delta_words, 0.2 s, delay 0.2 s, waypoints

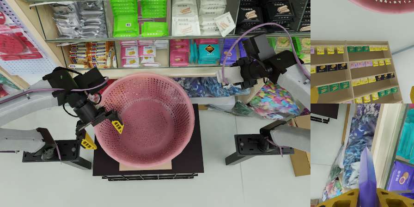R 266 836 407, -26 92 30, -24 -36 90, 13. L -166 791 173, 48 62 -62, 85 -17 49, 87. Camera 979, -2 94 34, 100 2 0

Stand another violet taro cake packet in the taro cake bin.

R right 109 down 4 away 39 tipaway 17 cw 18 tipright 6 close 3 L left 1 down 1 tipaway 0 open 2
